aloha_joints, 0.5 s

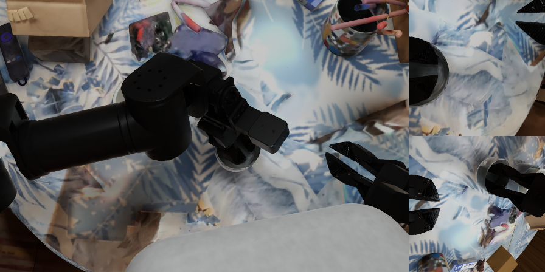R joints -21 -91 68 -139 -23 14 -8, 316 -188 128, 54 51 -66, 84 -34 43, 11. L joints -48 31 -76 -108 -11 39 -72, 314 -32 66, -23 -36 -91, -85 52 1, 17. Camera 156 38 894, 22 2 -98, 8 -100 0
[-0.839, 0.533, -1.322, -1.892, -0.186, 0.678, -1.255, 0.18, -0.363, -1.597, 1.191, -2.432, -0.409, 0.242, -0.133, 0.11]

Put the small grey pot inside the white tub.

[-0.870, 0.571, -1.287, -1.964, -0.164, 0.710, -1.298, 0.37, -0.363, -1.597, 1.191, -2.432, -0.409, 0.242, -0.133, 0.11]
